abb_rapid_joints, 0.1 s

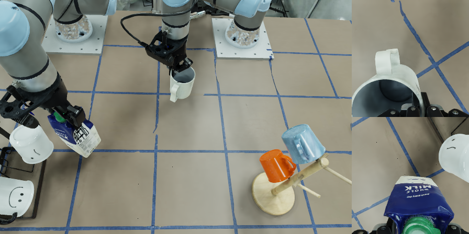R joints 90 -80 97 -109 -88 28, 555 -227 210, 2 4 -100, -47 -88 -4, 54. L joints -119 -90 -120 -59 91 5, 321 50 139, 1 1 -100, -56 -83 -2, 7. Camera 873 13 791, -50 6 -86, 2 100 6
T_ROB_R: MoveAbsJ [90.2,-80.3,97.0,-108.6,-87.9,28.0], vmax, fine, tool0;
T_ROB_R: g_MoveTo 53.7;
T_ROB_L: MoveAbsJ [-119.2,-89.9,-120.5,-59.3,90.9,5.2], vmax, fine, tool0;
T_ROB_L: g_MoveTo 7.4;

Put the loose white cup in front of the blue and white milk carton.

T_ROB_R: g_MoveTo 14.3;
T_ROB_L: MoveAbsJ [-121.5,-100.8,-108.6,-60.0,90.9,18.3], vmax, fine, tool0;
T_ROB_L: g_MoveTo 0.1;
